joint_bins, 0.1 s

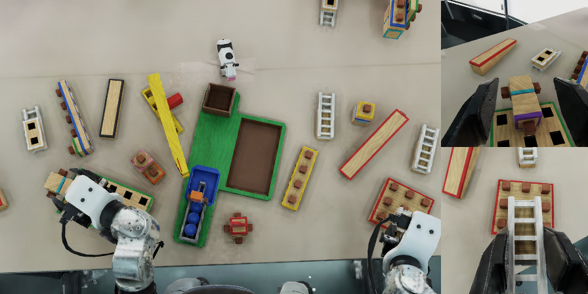R joints 18 -37 -48 -41 102 73 -55, 190 -315 76, 65 -30 -70, -42 -91 1, 31. L joints -14 -1 4 -34 -12 46 68, 280 273 101, 52 82 -24, 84 -54 -1, 53. Camera 78 5 928, 31 -1 -95, -2 -100 0

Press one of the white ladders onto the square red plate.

127 131 129 128 122 129 132 0 128 128 128 128 128 128 128 166
